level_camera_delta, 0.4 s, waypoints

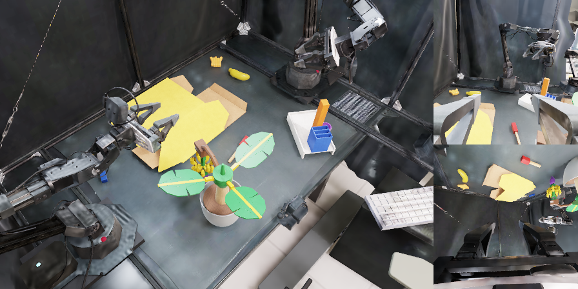R 240 616 831, -81 56 15, -21 -5 -98, 56. L -131 613 606, 68 -1 73, 73 -10 -68, 63. Camera 918, 0 78 63, 100 0 0

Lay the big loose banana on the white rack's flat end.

R459502533503508482500 L500500500500500500500
